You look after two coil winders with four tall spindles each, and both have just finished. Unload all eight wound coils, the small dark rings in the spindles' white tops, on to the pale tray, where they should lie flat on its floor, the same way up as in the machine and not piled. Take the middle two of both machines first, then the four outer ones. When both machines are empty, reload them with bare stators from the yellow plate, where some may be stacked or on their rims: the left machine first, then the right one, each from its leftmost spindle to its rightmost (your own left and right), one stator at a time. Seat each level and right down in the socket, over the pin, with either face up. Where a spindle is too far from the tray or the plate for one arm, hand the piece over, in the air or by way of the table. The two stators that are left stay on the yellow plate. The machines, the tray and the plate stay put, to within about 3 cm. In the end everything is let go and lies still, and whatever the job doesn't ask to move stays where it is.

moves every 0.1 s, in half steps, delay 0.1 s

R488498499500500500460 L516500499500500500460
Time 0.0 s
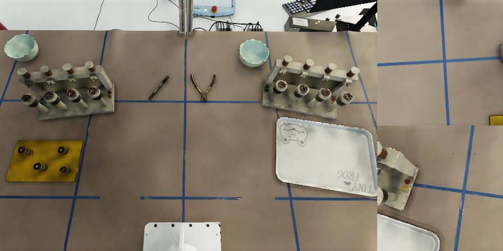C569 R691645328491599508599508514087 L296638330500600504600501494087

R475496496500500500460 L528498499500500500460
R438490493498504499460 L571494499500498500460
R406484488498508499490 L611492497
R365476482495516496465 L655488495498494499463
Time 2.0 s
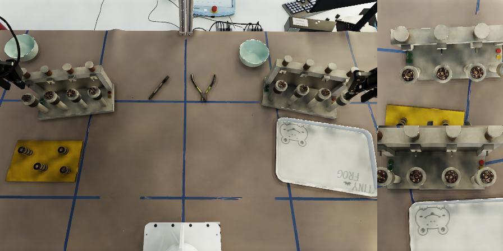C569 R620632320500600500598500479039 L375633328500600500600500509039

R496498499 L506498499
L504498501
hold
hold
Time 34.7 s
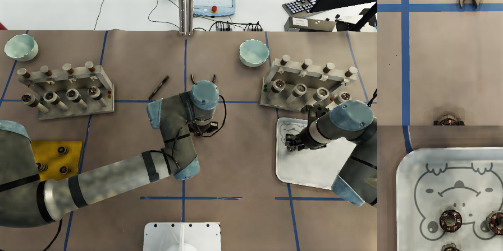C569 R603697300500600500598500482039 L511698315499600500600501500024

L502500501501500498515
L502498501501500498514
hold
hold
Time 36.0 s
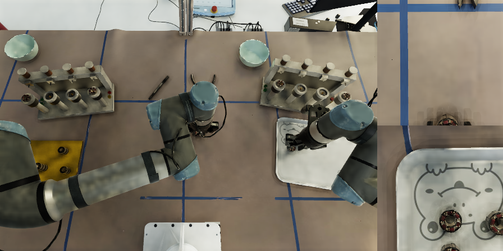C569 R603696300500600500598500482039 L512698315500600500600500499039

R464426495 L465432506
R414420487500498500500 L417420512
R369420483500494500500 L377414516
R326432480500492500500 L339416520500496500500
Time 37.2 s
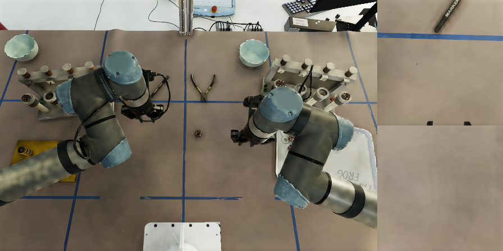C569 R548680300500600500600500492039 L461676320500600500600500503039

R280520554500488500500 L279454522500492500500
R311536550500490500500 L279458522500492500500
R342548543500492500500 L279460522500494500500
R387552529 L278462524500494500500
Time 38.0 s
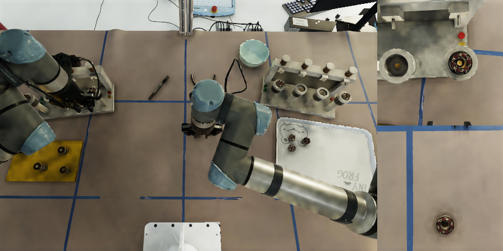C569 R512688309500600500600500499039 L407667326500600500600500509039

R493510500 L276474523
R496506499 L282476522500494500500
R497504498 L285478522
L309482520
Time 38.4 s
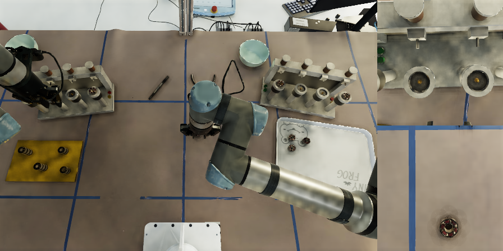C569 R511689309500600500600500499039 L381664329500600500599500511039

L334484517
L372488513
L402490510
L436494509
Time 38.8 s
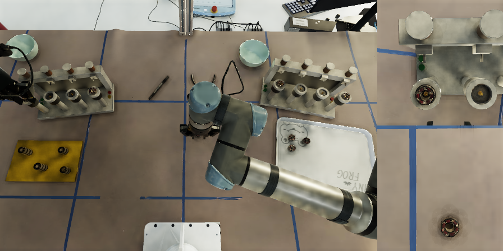C569 R511689309500600500600500499039 L360662331500600500599500512039

L461496505
L479498504
L489500501
L493500502
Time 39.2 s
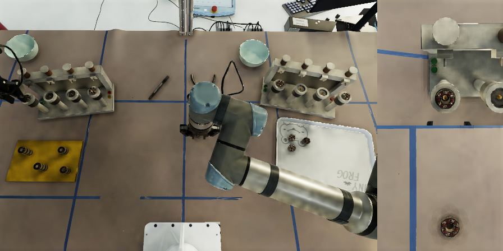C569 R511689309500600500600500499039 L355661331500600500599500512039

L496500502
hold
hold
hold
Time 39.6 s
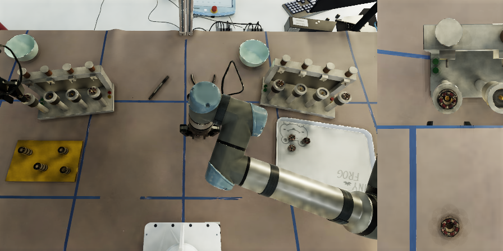C569 R511689309500600500600500499039 L354661332500600500599500512039

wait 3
R500508513
R501516526
R501530538
R499542547
R500546540
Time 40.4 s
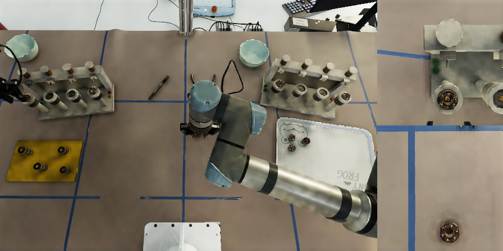C569 R511691311500600500600500499039 L354661332500600500599500512039

R500546530
R499538517
R500530510
R498520506
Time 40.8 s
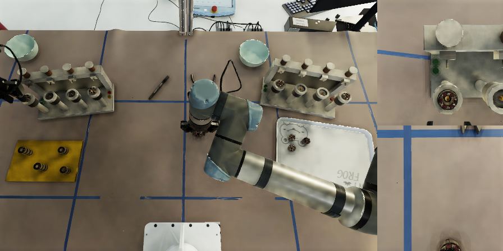C569 R511696315500600500600500499039 L354661332500600500599500512039

R498510503
R497506500500500500461
R497502500500500500461
R498502499500500500461
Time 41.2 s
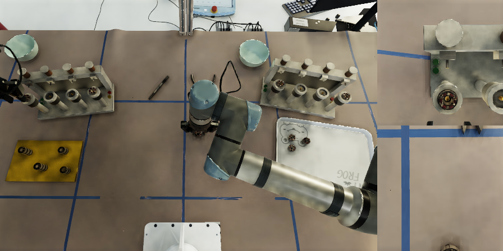C569 R511698315500600500600500499039 L354661332500600500599500512039

hold
R498500499500500500473
R498500499500500500476
R500500500500500500476
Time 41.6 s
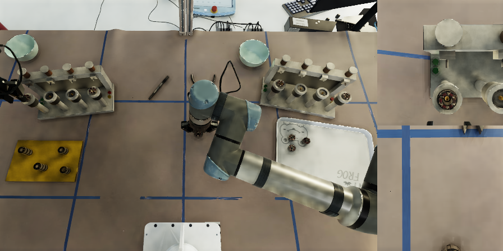C569 R511698315500600500600500499024 L354661332500600500599500512039

R500500500500500500476
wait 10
R500488500
R500474500
R512444497
R522414497
R567396491500504500490
R606388483
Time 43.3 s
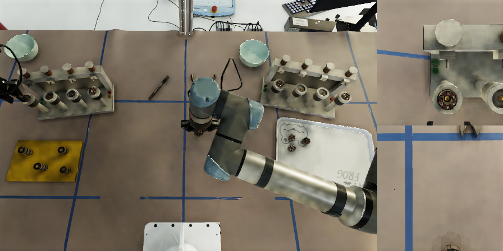C569 R512693315500600500600500499024 L354661332500600500599500512039

R651398477500508500490
R684412470500508500490
R707432467500510500490
R719448464500512500490
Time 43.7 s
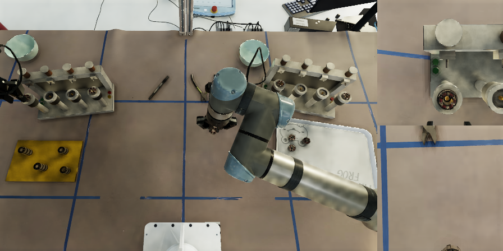C569 R527681312500600500600500497024 L354661332500600500599500512039

R728462462500512500490
R732474460500512500490
R732488460502512501490
R732498460502512501490
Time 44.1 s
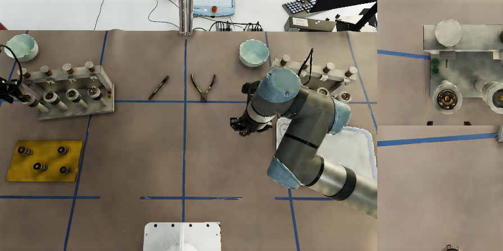C569 R554676308500600500600500492024 L354661332500600500599500512039

R732510460502512501490
R730520462500512500490
R729534461500512500490
R726544461500512500490
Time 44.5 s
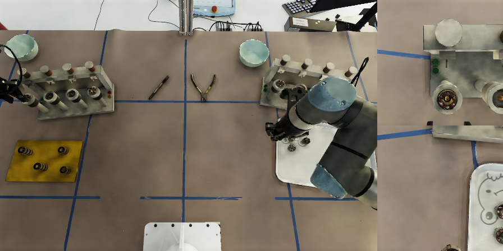C569 R582677304500600500599500487024 L354661332500600500599500512039

R704560464500510500490
R684574467500508500490
R637580476
R596582483
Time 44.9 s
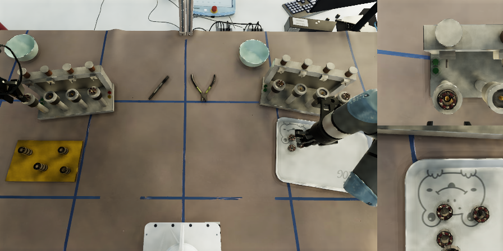C569 R607684299500600500598500483024 L354661332500600500599500512039

R558572489
R532562494
R515548497
R508536499
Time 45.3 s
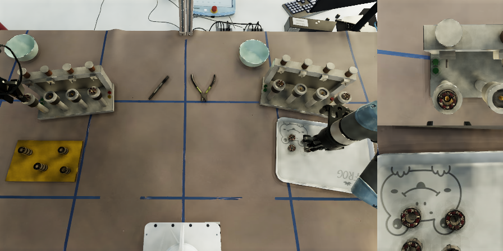C569 R616693298500600500598500482024 L354661332500600500599500512039

R503522500500500500515
R500514500500500500515
R500506500500500500515
R499504502500500500515
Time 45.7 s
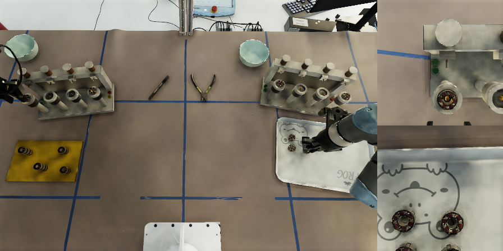C569 R617696298500600500598500481025 L354661332500600500599500512039

R499502502500500500513
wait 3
R500486500 L499506512
R500472500 L497512523
R508436509 L496524535
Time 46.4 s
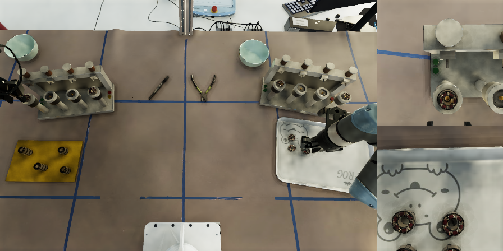C569 R616696298500600500598500481039 L354661332500600500599500512039

R517404521 L496532545
R541378552 L496536538
R562360580500502500500 L497536530
R584360607500504500500 L498532519
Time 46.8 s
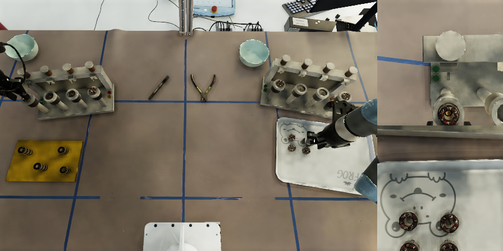C569 R618687301500600500598500482039 L353665336500600500599500512039

R597364630 L500528510
R608378643500506503500 L501518506
R613390649 L503510502
R605412636 L502504501501500498460
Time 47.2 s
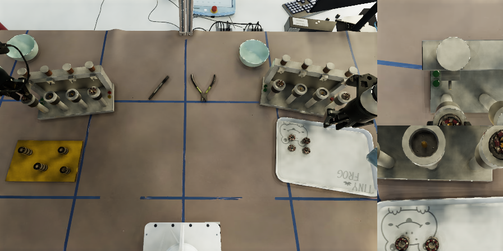C569 R629671315500600500598500480039 L353668338500600500599500512039

R595428623 L503502500501500498460
R574448594 L503500500501500498460
R558462572
R539476548 L501502498500500500472
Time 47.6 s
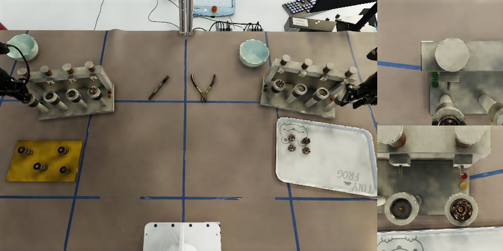C569 R640662330500600500598500479039 L353668338500600500599500512026

R524484528 L500502500500500500475
R513492515 L500502500500500500475
R507494508 L500502500500500500475
R503496502
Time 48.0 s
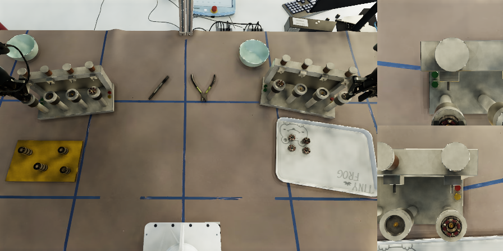C569 R644660335500600500598500479039 L353668338500600501599500512025

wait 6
R501506511 L500500500
R506514522 L500498500
R509526534 L500492500
R510536543 L500488500
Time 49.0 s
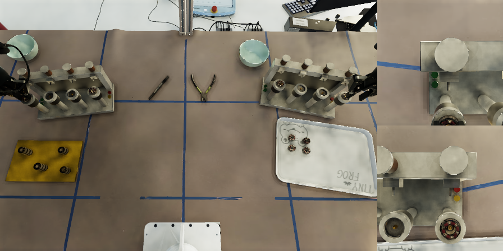C569 R644660336499600500598501479039 L353668338500600501599500512025

R509540537 L500478500
R507540528 L500466500
R504534518 L504450495
R501530508 L509436489
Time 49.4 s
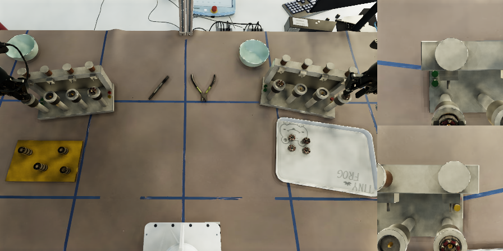C569 R646664340499600500598501479039 L353666338500600500599500512025

R499520504 L530442460
R499512502 L550454435
R499508502500500497461 L588480408
R499504502500500497461 L621504388500502500490
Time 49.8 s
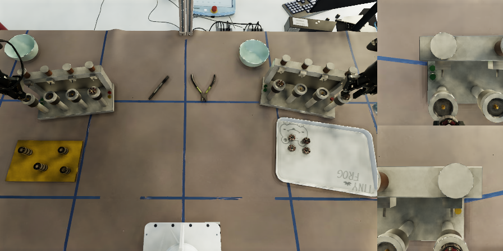C569 R646667341499600500598501479039 L356660334500600500599500512025

R500504500501500498461 L656520401500504500490
L684530417
R500502500500500500473 L702534443500506500490
R501502498500500500488 L716536464
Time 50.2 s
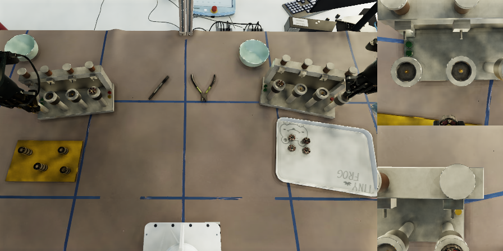C569 R645667341500600500598500479005 L373662322500600500599500511025

L724536477500506500490
L726538484500506500490
L729538486500506500490
L728540488500506500490
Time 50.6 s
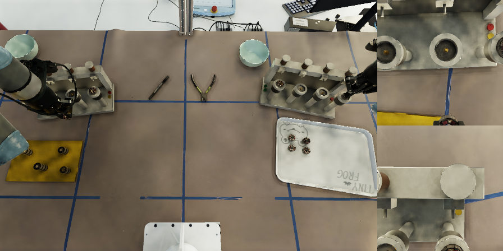C569 R645667341500600501598500479000 L399666319500600500600500509025

L728540491500506500490
L728538491500506500490
L728538491500506500490
L728538491500506500490
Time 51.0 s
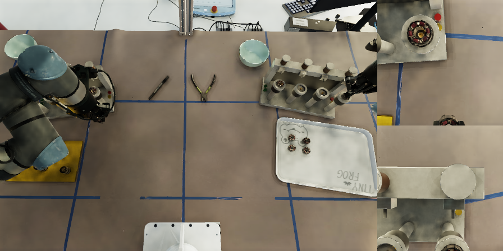C569 R645667341500600501598500479000 L426671318500600500600500506025

L728538491500506500490
L728538491500506500490
L728538491500506500490
L730538489500506500490
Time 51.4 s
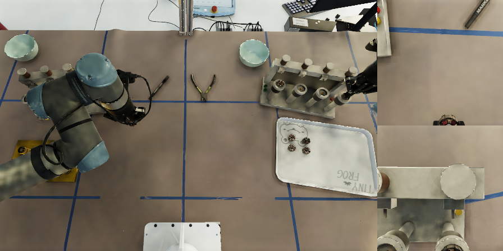C569 R645667341500600501598500479000 L453676317500600500600500504025

L730538489500506500490
L730538489
L728536491500506500490
L726538491
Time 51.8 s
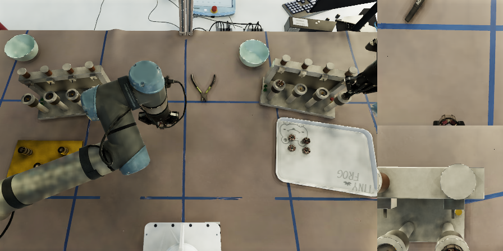C569 R645667341500600501598500479000 L480681316500600500600500501025

L697548492
L669562493
L618568494
L578574497
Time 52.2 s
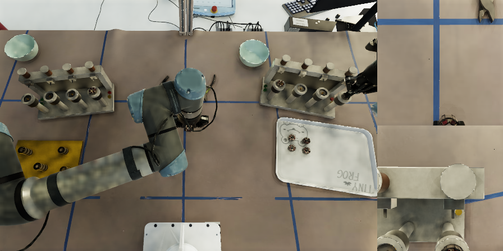C569 R645667341500600501598500479000 L504687316500600500600500500025

L545566497
L524556498
L514542498
L508530499
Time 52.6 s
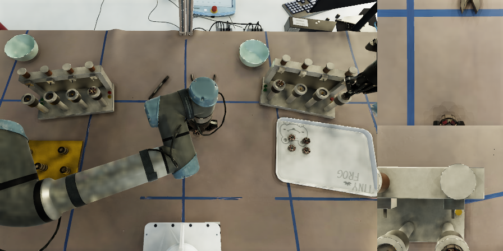C569 R645667341500600501598500479000 L511696315500600500600500500025

L506518499501502498514
L506510499501502498514
L506504499501502498514
L503502500500500500514
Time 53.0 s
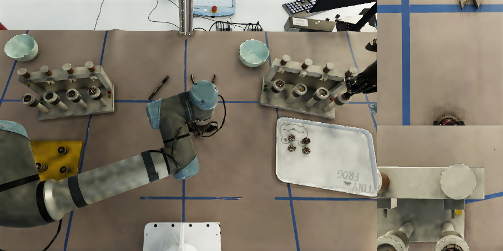C569 R645667341500600501598500479000 L511699315500600500600500499025

L503500500500500500513
hold
hold
hold
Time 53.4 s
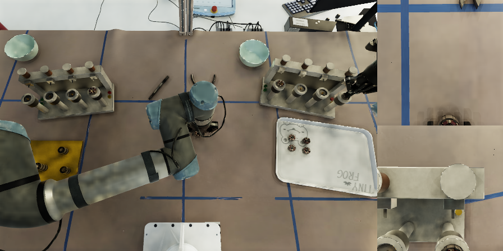C569 R645667341500600501598500479000 L511699315500600500600500499039

hold
hold
hold
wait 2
R501500498500502500539 L498488499
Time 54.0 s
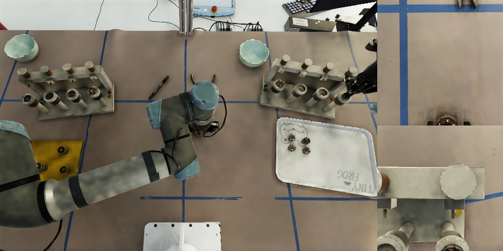C569 R645667341500600501598500479000 L512699315500600500600500499039

R501498498500502500539 L498476499
R501492498500502500539 L482450504
R501484498498500499539 L466428509
R500500500500500500527 L500500500
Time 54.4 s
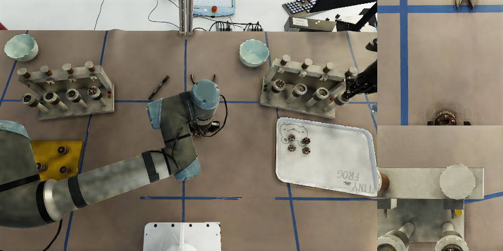C569 R645667341500600501598500478019 L512696315500600500600500499039

R500500500500500500512 L500500500
L508516496
L508512496
L507504498
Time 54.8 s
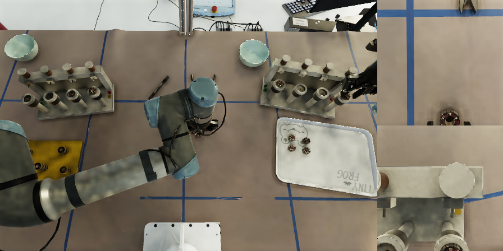C569 R645667341500600500598500478039 L511695315500600500600500499039

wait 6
R500502500
hold
R500504500
R500506500
R500506500
R500506500
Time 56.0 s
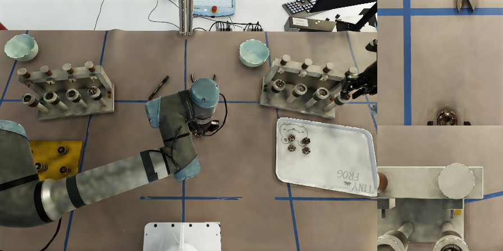C569 R646667341500600501598500478039 L512695315500600500600500499039

R500506500
R500506500
R500506500
R500506500
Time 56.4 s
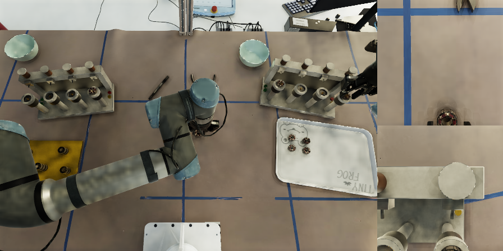C569 R646668341500600501598500478039 L512695315500600500600500499039

R500506500
R500506500
R500506500
R500506500
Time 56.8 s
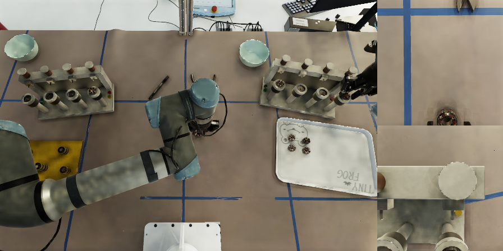C569 R646669341500600501598500478039 L512695315500600500600500499039

R500506500
R500506500
R500506500
R500500500
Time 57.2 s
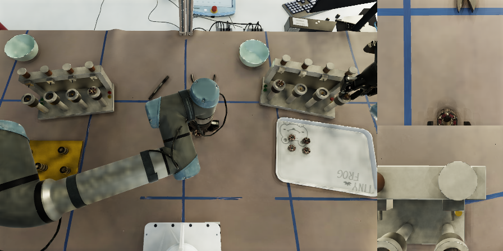C569 R646669341500600501598500478039 L511695315500600500600500499039

hold
R500498500
R500496500
R500494500
R499492502
R499492502
R498492503
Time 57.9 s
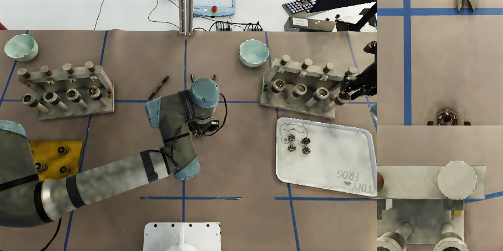C569 R646669341500600500598500478039 L511695315500600500600500499039

R498494503
R498496503
R498496503
hold
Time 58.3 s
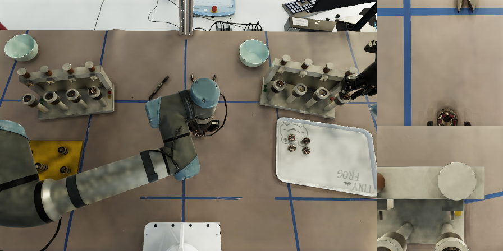C569 R646669341500600500598500478039 L511695315500600500600500499039

hold
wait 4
R502502497 L500488500
R504504495 L500476500
R504504495499500502460 L485448503
